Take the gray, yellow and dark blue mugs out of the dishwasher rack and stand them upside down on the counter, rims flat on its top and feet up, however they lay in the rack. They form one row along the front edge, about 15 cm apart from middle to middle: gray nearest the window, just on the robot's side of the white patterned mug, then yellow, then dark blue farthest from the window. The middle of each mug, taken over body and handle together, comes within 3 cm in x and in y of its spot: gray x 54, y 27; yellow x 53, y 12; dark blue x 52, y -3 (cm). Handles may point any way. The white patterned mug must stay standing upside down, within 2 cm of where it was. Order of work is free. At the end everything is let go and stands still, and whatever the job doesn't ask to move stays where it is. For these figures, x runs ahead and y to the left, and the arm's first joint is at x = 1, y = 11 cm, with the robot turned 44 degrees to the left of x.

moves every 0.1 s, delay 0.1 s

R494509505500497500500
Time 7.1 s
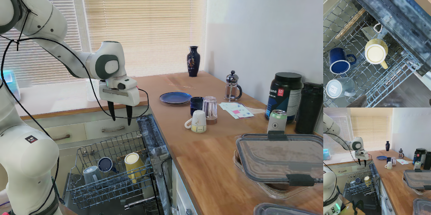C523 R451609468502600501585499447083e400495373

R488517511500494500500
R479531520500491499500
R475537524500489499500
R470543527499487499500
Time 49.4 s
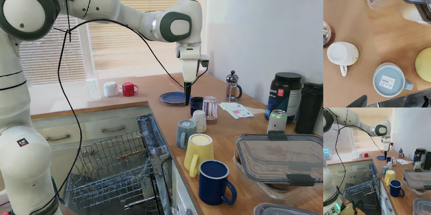C523 R521577447499600500496500400082e420497384

done
